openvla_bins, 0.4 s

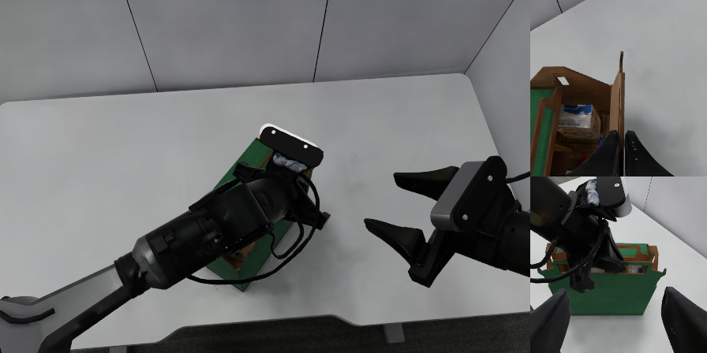R 144 31 478, -68 -24 69, 58 -75 31, 60. L 46 15 631, 36 -12 92, 82 51 -26, 3. Camera 845, 0 -45 -89

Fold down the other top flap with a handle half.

128 128 128 128 128 128 154 128 128 128 127 128 128 0
